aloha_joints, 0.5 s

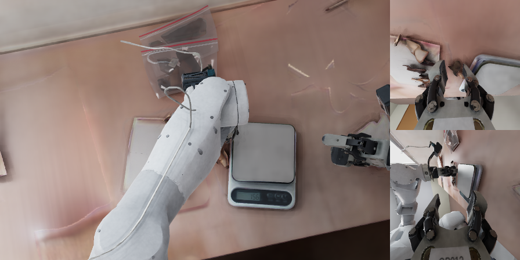R joints -102 -51 101 -94 15 2 69, 396 -252 113, 45 82 -36, -8 -37 -93, 68. L joints 24 -110 5 -19 -7 33 -63, 478 -43 15, 3 0 -100, -6 -100 0, 36. Camera 137 64 1297, 28 -6 -96, -21 -98 0
[0.423, -1.928, 0.084, -0.335, -0.116, 0.573, -1.095, 0.28, -1.772, -0.888, 1.768, -1.633, 0.266, 0.039, 1.210, 0.53]

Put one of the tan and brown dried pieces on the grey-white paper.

[0.424, -1.915, 0.083, -0.365, -0.117, 0.588, -1.089, 0.21, -1.772, -0.888, 1.768, -1.633, 0.266, 0.039, 1.210, 0.54]
